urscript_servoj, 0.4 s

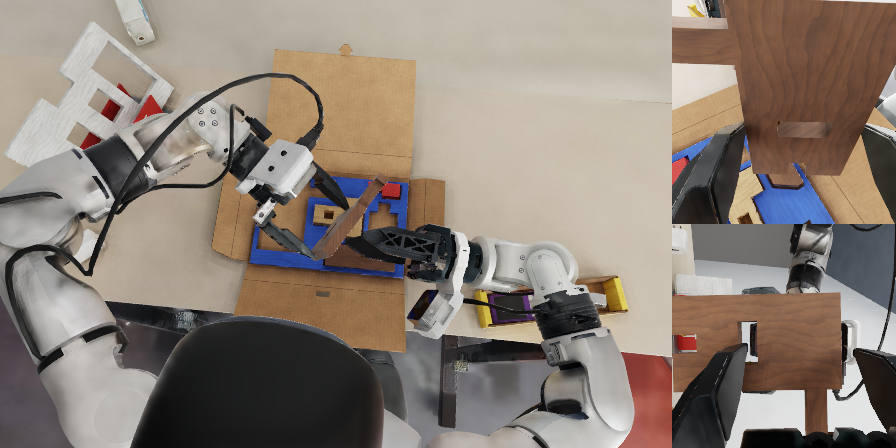R joints -39 -54 32 8 -60 -66 -46, 222 -25 176, -4 98 22, -12 -22 97, 64. L joints -91 62 -91 5 -68 -9 -70, 233 20 153, -37 -80 -48, -90 43 -1, 64. Camera 83 -21 684, 29 6 -96, 19 -98 0
servoj([-0.6820, -0.9409, 0.5655, 0.1425, -1.0477, -1.1554, -0.8089]) # right
rq_move(54) # right
servoj([-1.5966, 1.0807, -1.5829, 0.0904, -1.1788, -0.1489, -1.2264]) # left
rq_move(54) # left

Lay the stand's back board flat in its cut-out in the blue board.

servoj([-0.6973, -0.9103, 0.5865, 0.1116, -0.9788, -1.1167, -0.7179]) # right
rq_move(51) # right
rq_move(184) # left
